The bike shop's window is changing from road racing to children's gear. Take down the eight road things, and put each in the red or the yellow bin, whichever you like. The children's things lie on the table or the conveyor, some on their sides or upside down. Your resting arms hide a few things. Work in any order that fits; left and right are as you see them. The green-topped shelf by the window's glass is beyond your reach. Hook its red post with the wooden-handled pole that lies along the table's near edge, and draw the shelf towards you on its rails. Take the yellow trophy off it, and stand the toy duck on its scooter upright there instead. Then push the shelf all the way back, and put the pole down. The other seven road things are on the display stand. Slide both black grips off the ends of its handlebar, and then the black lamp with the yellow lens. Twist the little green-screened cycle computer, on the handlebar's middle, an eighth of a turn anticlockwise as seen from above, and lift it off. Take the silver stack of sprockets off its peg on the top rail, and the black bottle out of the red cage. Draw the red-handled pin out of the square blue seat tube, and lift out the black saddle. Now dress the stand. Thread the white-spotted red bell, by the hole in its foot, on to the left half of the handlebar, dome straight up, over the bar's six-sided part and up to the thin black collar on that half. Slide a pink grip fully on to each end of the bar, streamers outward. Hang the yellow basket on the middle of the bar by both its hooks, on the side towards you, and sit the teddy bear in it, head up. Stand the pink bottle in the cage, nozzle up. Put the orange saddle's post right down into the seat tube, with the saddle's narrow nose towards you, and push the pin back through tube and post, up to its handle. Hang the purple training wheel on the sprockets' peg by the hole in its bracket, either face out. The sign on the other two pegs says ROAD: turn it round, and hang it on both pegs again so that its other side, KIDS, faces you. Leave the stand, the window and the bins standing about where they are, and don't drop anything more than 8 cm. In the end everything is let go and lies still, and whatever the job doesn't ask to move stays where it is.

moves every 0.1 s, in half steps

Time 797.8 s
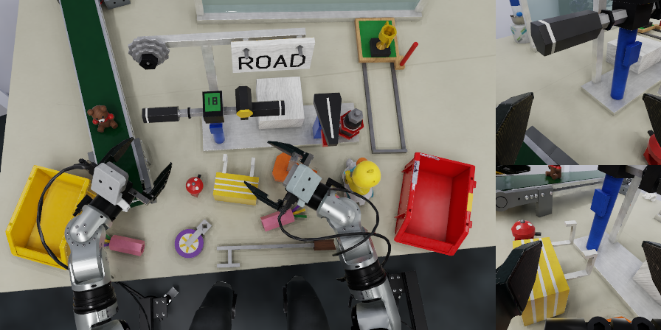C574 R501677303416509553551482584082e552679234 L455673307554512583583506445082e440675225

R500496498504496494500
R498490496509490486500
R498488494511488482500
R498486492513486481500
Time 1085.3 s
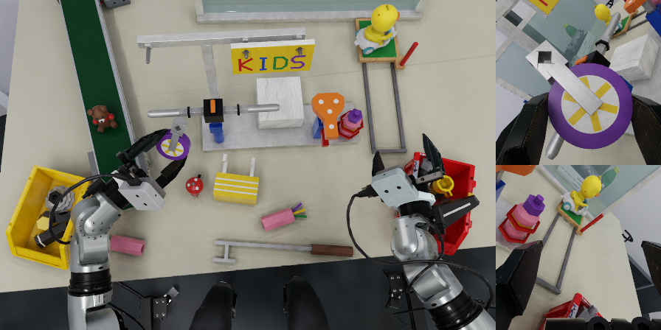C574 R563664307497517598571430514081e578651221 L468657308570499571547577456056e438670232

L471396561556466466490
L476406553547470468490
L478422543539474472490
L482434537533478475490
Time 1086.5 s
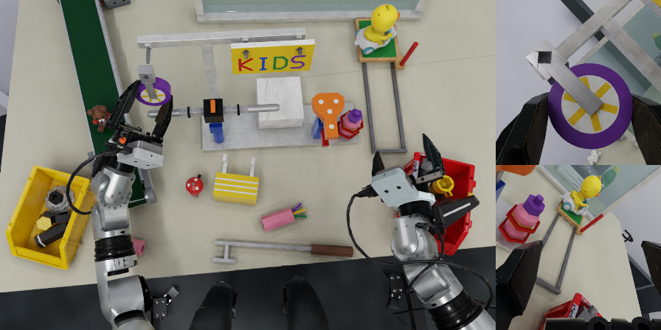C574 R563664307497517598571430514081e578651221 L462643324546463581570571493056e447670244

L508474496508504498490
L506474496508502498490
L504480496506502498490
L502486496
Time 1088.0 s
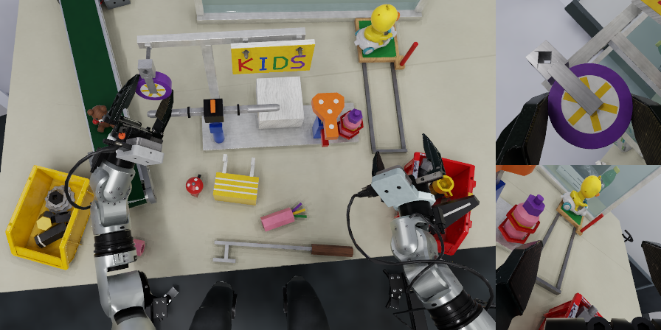C574 R563664307497517598571430514081e578651221 L463639324547459578571570495056e447668245

L500506510
L502506510
L502508510
L501508512
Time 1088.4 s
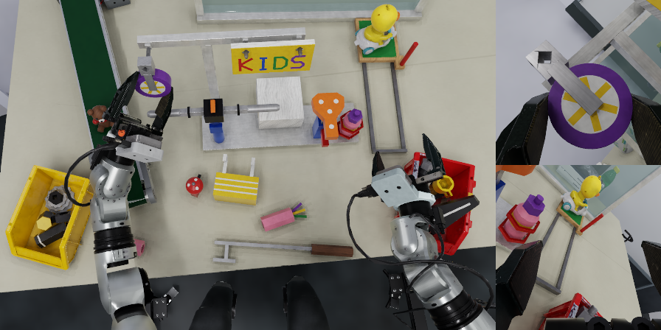C574 R563664307497517598571430514081e578651221 L463638325547458578571570495056e447667247

L501510514
L501512512
L500514508
L500512508
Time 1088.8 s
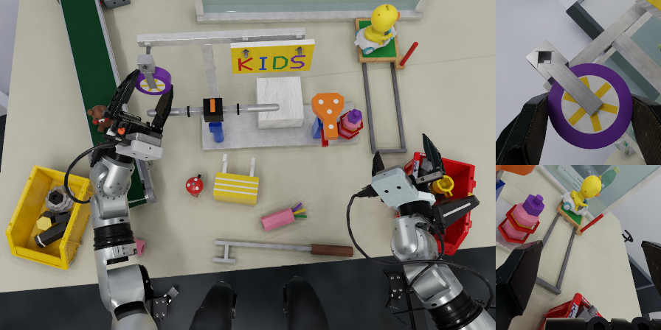C574 R563664307497517598571430514081e578651221 L463638326547457577571570495056e448666248

L500512508
L500512508
L502510506
L502510504
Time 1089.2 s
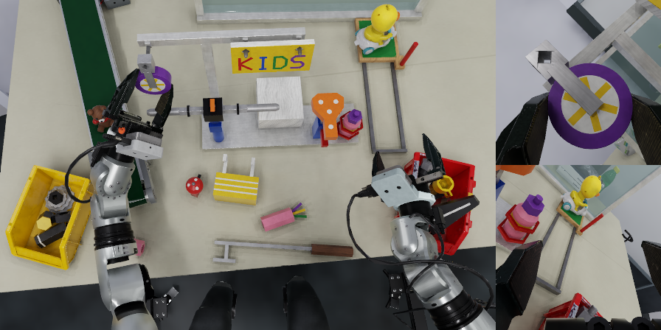C574 R563664307497517598571430514081e578651221 L463638326547457577571570496056e448666248

L502510504
L502508502
L502506500
hold
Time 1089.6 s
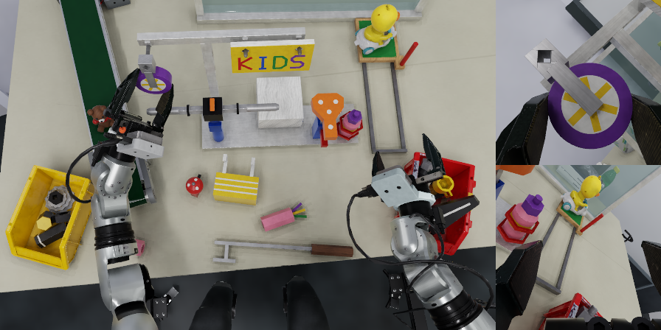C574 R563664307497517598571430514081e578651221 L463639326546459578571570495056e448666248

hold
L500502492
L501498484
L501494476
L503486472506502500490
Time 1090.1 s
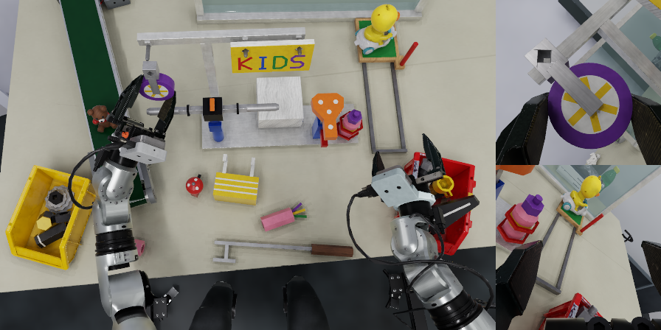C574 R563664307497517598571430514081e578651221 L463643325547464580570571492056e447668245

L499474478508502498490
L497470486510502496490
L492476490508500496490
L492480492508500496490
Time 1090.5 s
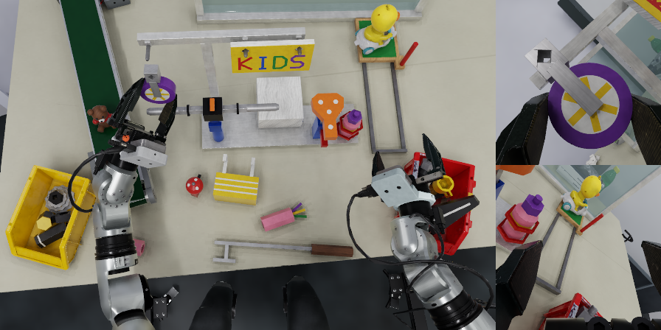C574 R563664307497517598571430514081e578651221 L464642324548463580569571491056e447669244

L492480492508500496490
L492480492508500496490
L494482494508500498490
L496488496
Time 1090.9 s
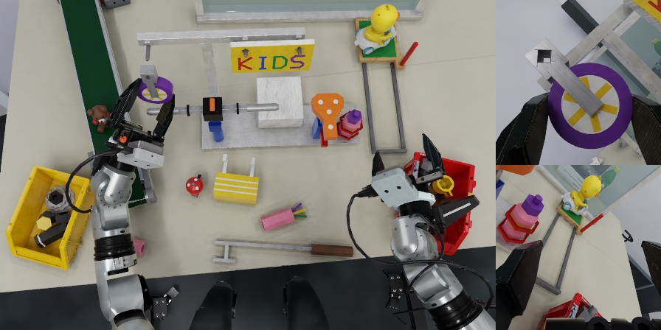C574 R563664307497517598571430514081e578651221 L463640323547460579570571493056e447669244

L498492498
hold
hold
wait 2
L500500502496498500490
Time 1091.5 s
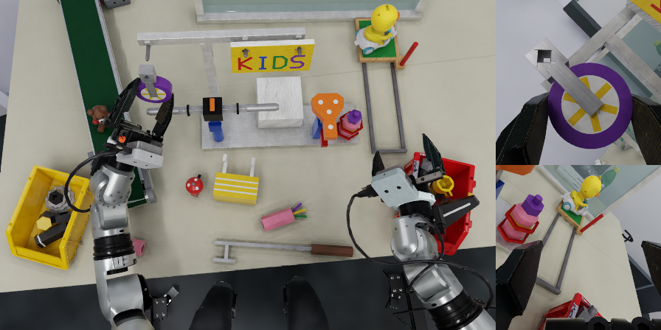C574 R563664307497517598571430514081e578651221 L463639323547460578570571494056e447669244

L500502504494498500490
L500502504494496500490
L500506504492496500490
L500506504492496500490
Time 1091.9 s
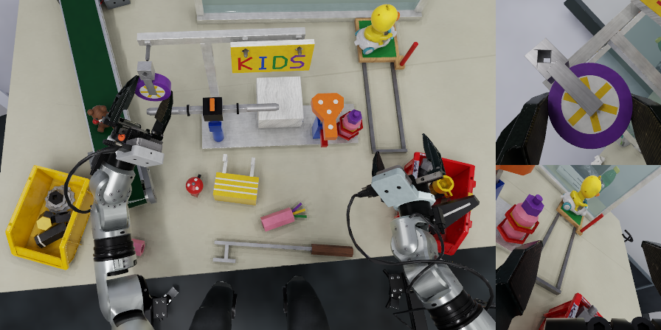C574 R563664307497517598571430514081e578651221 L463639323545461581571570494056e446669244

L500506504492496500490
L502508506
L502508506
L504508506
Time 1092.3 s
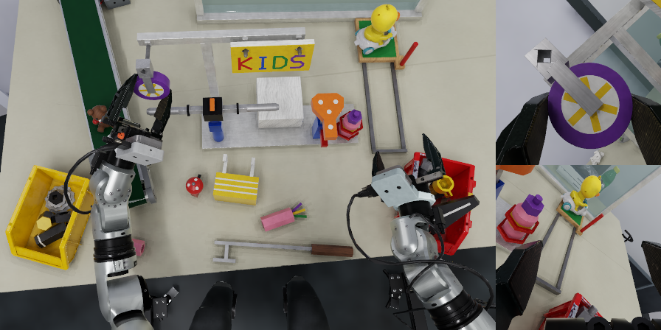C574 R563664307497517598571430514081e578651221 L462639324543463582572570494056e446669244

L504508508
L506506508
L508508508
L508508508
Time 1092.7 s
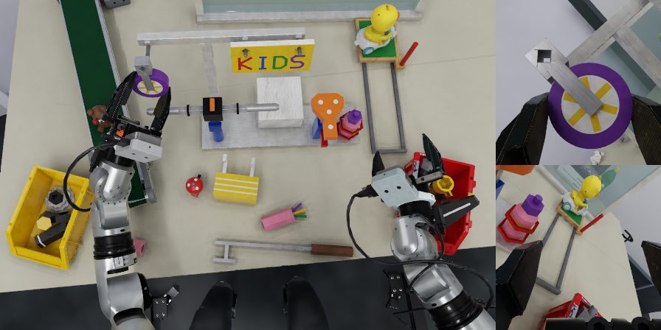C574 R563664307497517598571430514081e578651221 L462639325543463582572569494056e447668245

L508508508
L508508508
L508508508
L508508508
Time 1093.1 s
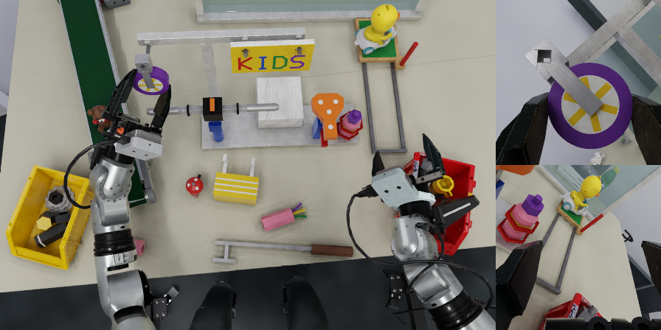C574 R563664307497517598571430514081e578651221 L462638326543462582572569494056e447668246

L508510510
L506512508
L506512506
L506512506
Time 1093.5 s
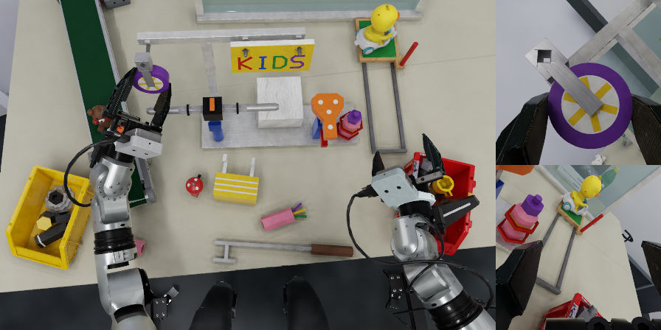C574 R563664307497517598571430514081e578651221 L462638327544461581572569494056e447667246

L506512506
L506512506
L506512504
L504512504
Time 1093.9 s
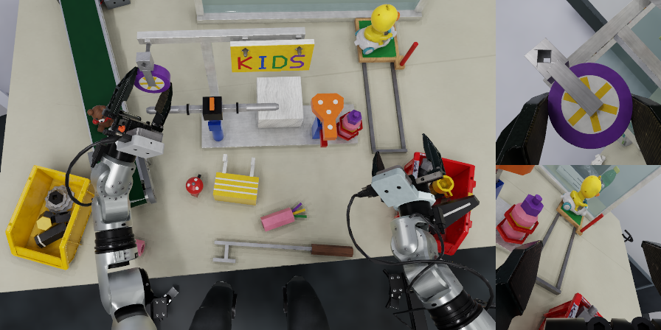C574 R563664307497517598571430514081e578651221 L462638327544462581572569494056e447667247

L504508502
L502508502
L502506500
hold
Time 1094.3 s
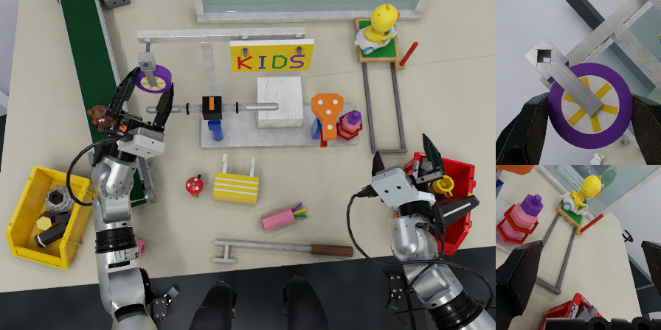C574 R563664307497517598571430514081e578651221 L463639327544463582571570493056e448667246

hold
L500502494
L500500490
L499494486
L501488480
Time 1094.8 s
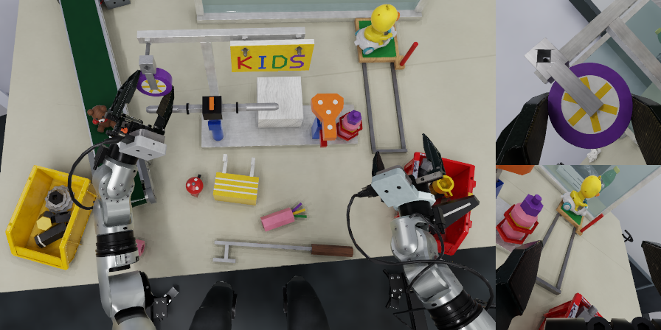C574 R563664307497517598571430514081e578651221 L463641326544466583571570491056e447669245

L501486478
L497478478508500498490
L497474482510500496490
L493474488510500496490
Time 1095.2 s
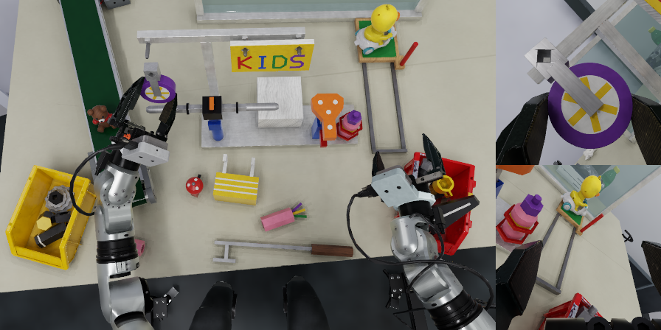C574 R563664307497517598571430514081e578651221 L464642324544467583570571490056e447670243

L492476492508500496490
L492478492508500496490
L492478492508500496490
L492478492508500496490
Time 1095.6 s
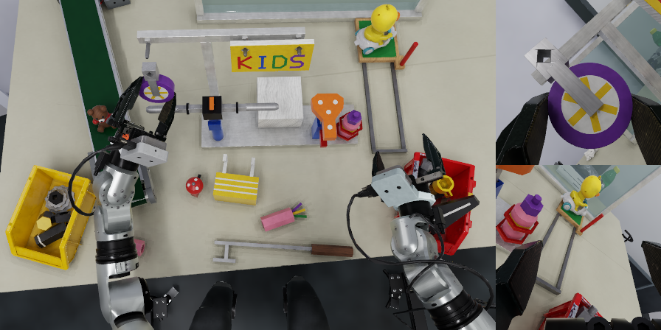C574 R563664307497517598571430514081e578651221 L463641324544466583571570491056e447670243

L494482494508500498490
L496488496
L498494498
hold
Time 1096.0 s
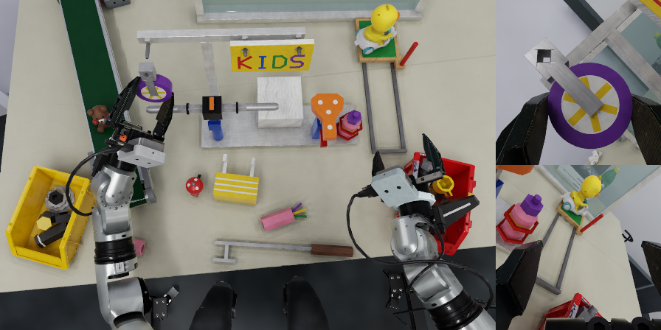C574 R563664307497517598570430514081e578651221 L463639323544464582571570493056e446670243

hold
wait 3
L500500504498502500490
L500500510
L500502510
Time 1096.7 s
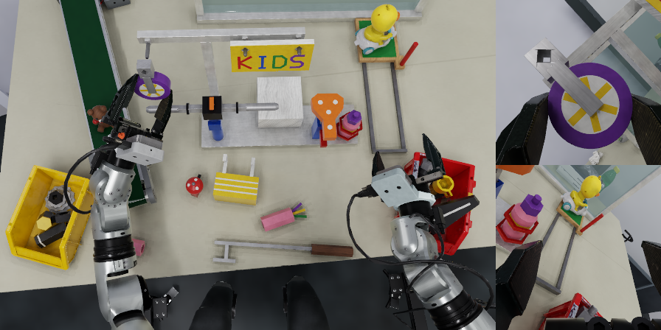C574 R563664307497517598570430514081e578651221 L462639324544463582571570493056e446669244

L502504510
L504506508
L506506506
L506506506
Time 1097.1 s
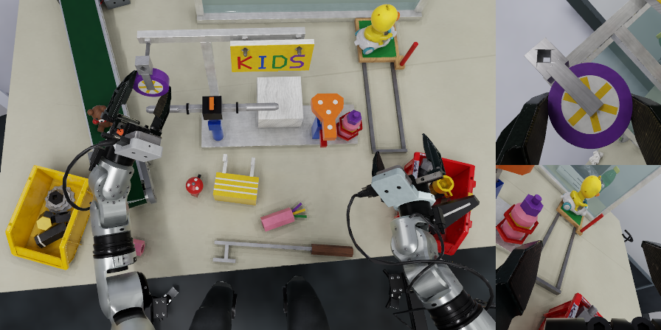C574 R563664307497517598570430514081e578651221 L462639326544464582572569493056e447668245

L506506506
L506504506
L508506506
L508506506
